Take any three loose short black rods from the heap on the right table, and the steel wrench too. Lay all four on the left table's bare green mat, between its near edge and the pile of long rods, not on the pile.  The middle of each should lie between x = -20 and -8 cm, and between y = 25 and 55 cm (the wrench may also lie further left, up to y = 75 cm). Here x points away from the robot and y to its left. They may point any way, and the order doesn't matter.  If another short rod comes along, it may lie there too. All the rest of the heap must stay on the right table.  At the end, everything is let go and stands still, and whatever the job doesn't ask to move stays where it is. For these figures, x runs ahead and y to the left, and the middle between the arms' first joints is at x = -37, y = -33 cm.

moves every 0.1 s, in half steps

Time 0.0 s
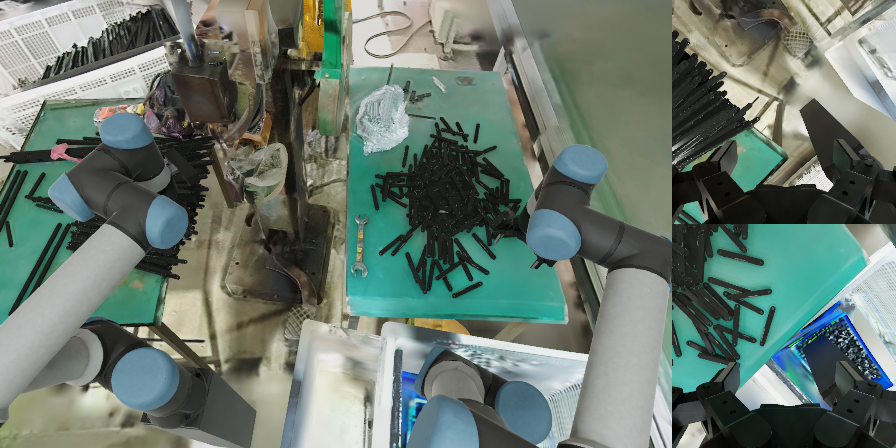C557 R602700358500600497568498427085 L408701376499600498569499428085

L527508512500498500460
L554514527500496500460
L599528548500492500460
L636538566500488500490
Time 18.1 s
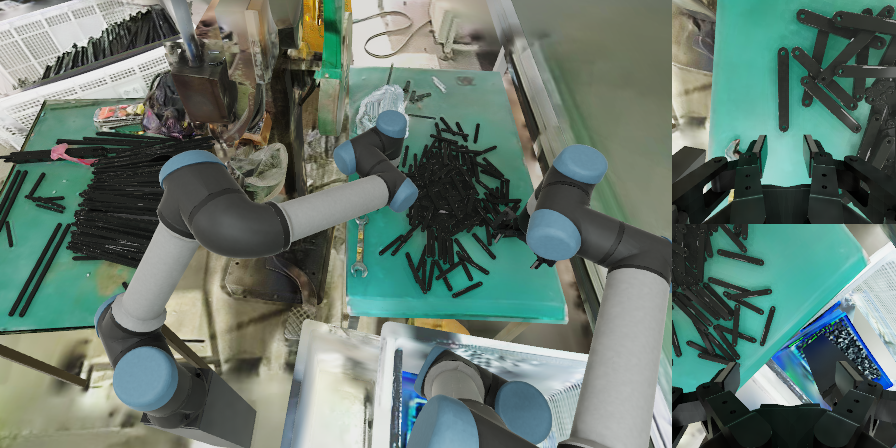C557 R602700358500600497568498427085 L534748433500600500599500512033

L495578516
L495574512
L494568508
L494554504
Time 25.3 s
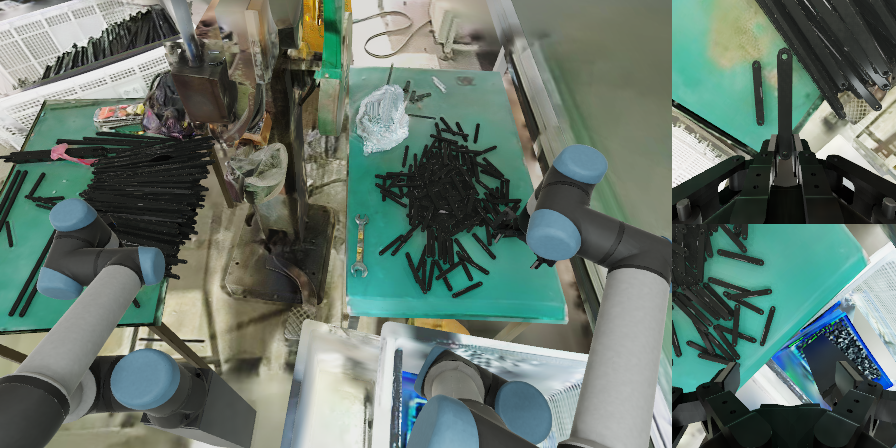C557 R602700358500600497568498427085 L364747363500600500578500563012

L362624436
L403630454
L438630468
L465608478
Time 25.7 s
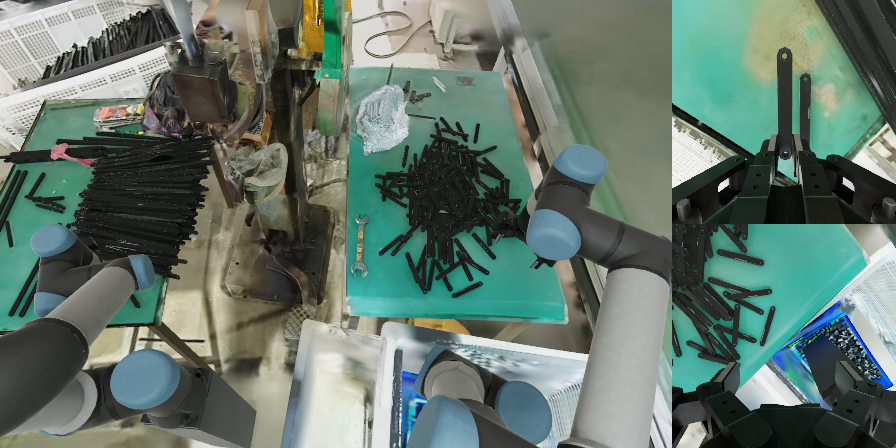C557 R602700358500600497568498427085 L351762357500600500577500564012

L481586487
L490562493
L494544494
L496528496
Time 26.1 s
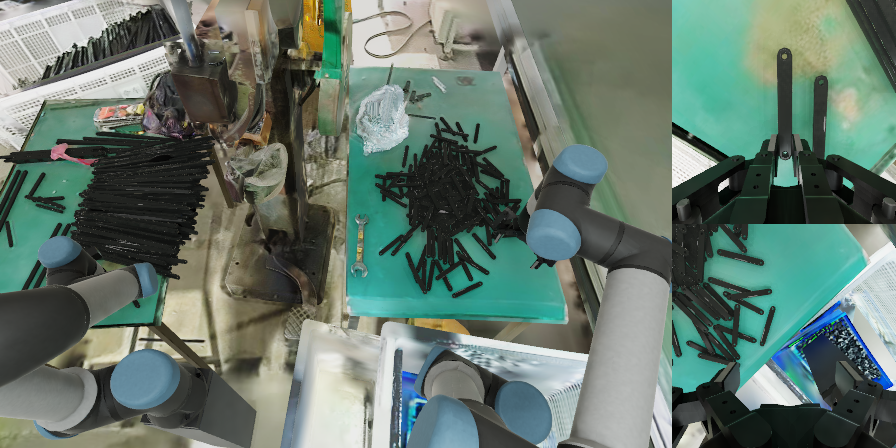C557 R602700358500600497568498427085 L349770356500600500577500564012

L498516498
L498510498500500500514
L498506498500500500514
L498504498500500500514
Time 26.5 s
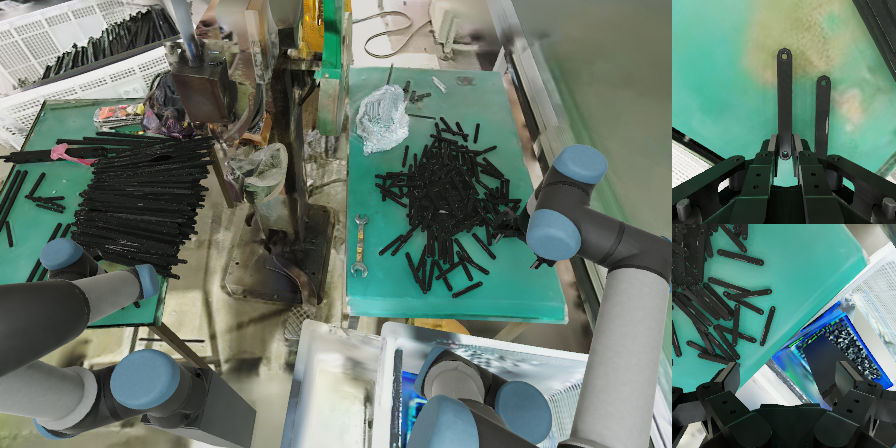C557 R602700358500600497568498427085 L349772356500600500577500564012

L498502498500500500514
L498502498500500500513
hold
hold
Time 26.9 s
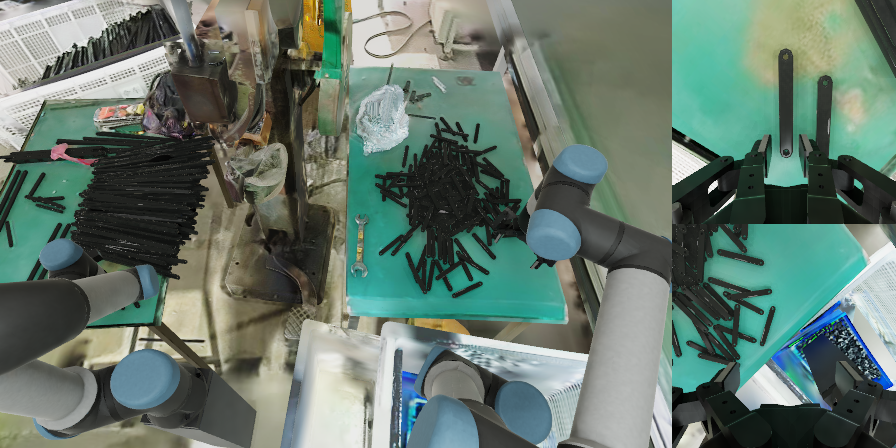C557 R602700358500600497568498427085 L349772356500600500577500564026

hold
L502470500
L502440500
L520398505
L537364512
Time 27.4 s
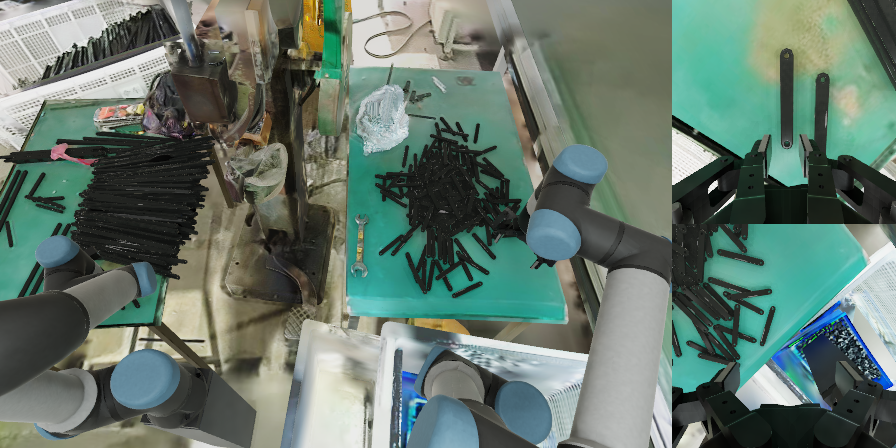C557 R602700358500600497568498427085 L349767356500600500577500564026

L579356521502500500507
L616358531502500500507
L653382539502502500507
L681404543502504500507
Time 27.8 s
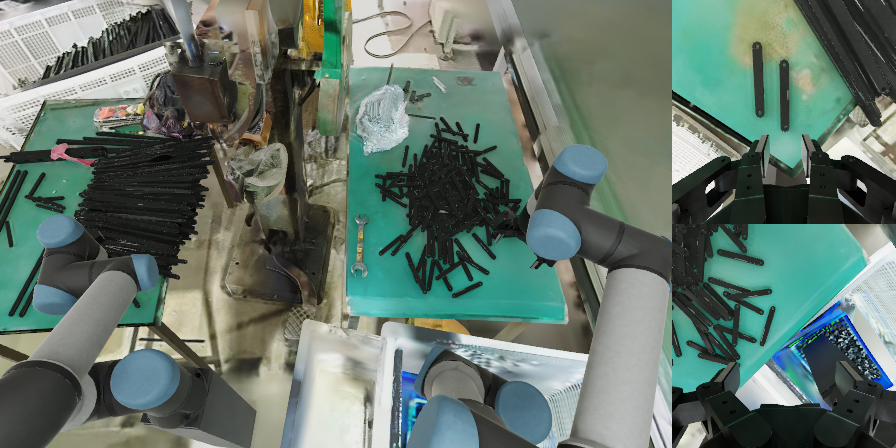C557 R602700358500600497568498427085 L361751359500600500577500564031

L699430546500506500500
L709448547500508500500
L717464545500508500500
L721472545502510500500
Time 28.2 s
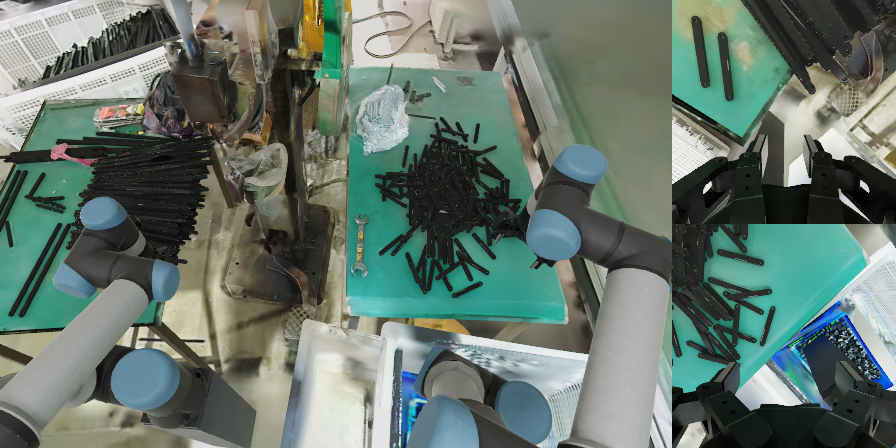C557 R602700358500600497568498427085 L385744365500600499579500562033

L723478541502512500500
L725482536502512500500
L726484532502512500500
L728488528500512500500
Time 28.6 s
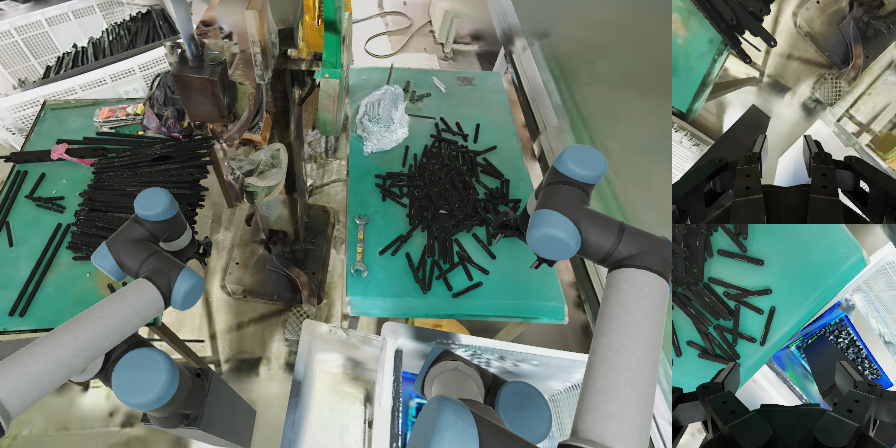C557 R602700358500600497568498427085 L411743370500600500582500558033

L730490524500512500500
L730492522500512500500
L732494518500512498500
L731494514502512498500
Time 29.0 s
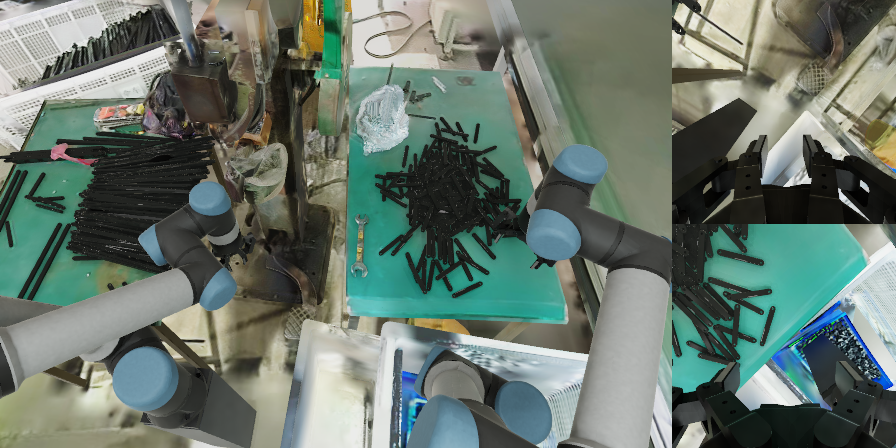C557 R602700358500600497568498427085 L438742373500600500584501554033

L733496510502512498500
L733498506502512498500
L733500502500512500500
L732502500500512500500
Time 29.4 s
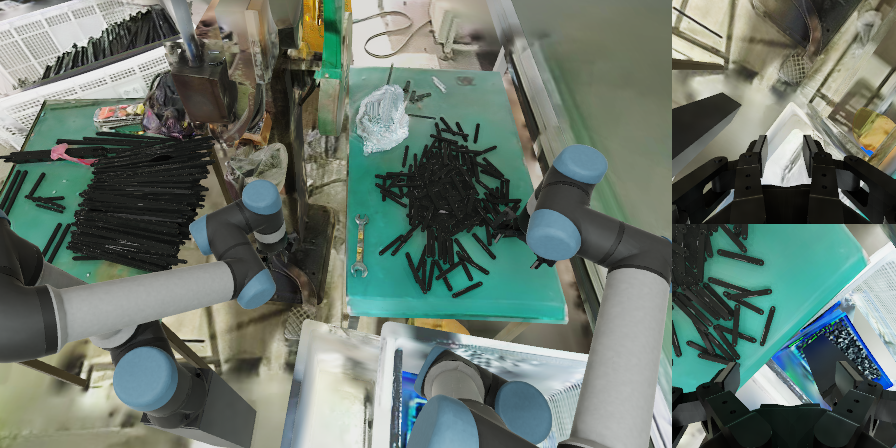C557 R602700358500600497568498427085 L465742374500600500587500549033

L732502498500512500500
L732504494500512500500
L732504492500514498500
L732506488500514498500
